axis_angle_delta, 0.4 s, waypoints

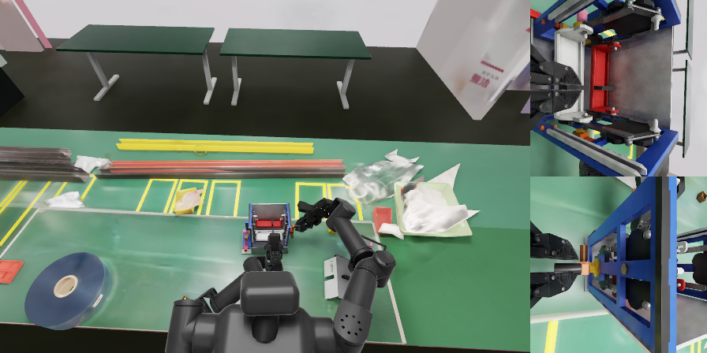R 542 -153 148, -3 50 -86, 100 6 0, 18. L 479 -24 154, 87 5 -50, 6 -100 2, 8. Camera -105 0 1324, 64 2 -77, 4 -100 1

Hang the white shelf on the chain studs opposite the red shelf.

right position: 0.0 0.0 0.0; rotation: 0.74 0.53 0.42 0.1; gripper: 1.0
left position: 1.0 0.0 0.1; rotation: -1.00 0.09 0.02 0.2; gripper: 0.0
